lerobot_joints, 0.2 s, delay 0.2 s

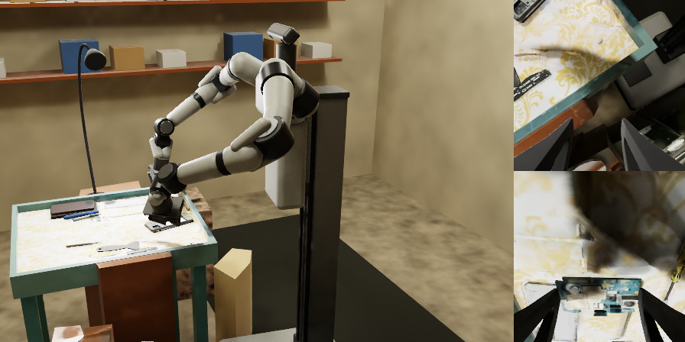R joints -28 71 -48 -101 -103 -49 -11, 413 -343 53, 17 4 -98, -18 98 1, 63. L joints -43 59 -59 -104 5 -8 -68, 404 116 140, -27 -49 -83, -87 49 0, 40. Torso joints 652. Base. Camera 511 1542 812, -23 -91 -34, -97 25 0
{"right_j1.pos": -28.5, "right_j2.pos": 71.2, "right_j3.pos": -47.7, "right_j4.pos": -100.8, "right_j5.pos": -102.6, "right_j6.pos": -49.4, "right_j7.pos": -10.5, "right_grip.pos": 70, "left_j1.pos": -42.6, "left_j2.pos": 59.4, "left_j3.pos": -59.4, "left_j4.pos": -103.8, "left_j5.pos": 4.7, "left_j6.pos": -8.2, "left_j7.pos": -67.9, "left_grip.pos": 44, "t1.pos": 651.7, "forward.pos": 0.0, "left.pos": 0.0, "turn_left.pos": 0.0}

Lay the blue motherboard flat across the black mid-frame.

{"right_j1.pos": -29.7, "right_j2.pos": 68.4, "right_j3.pos": -49.4, "right_j4.pos": -104.5, "right_j5.pos": -100.1, "right_j6.pos": -50.9, "right_j7.pos": -16.6, "right_grip.pos": 56, "left_j1.pos": -42.6, "left_j2.pos": 59.4, "left_j3.pos": -59.4, "left_j4.pos": -103.8, "left_j5.pos": 4.7, "left_j6.pos": -8.2, "left_j7.pos": -67.9, "left_grip.pos": 45, "t1.pos": 651.7, "forward.pos": 0.0, "left.pos": 0.0, "turn_left.pos": 0.0}
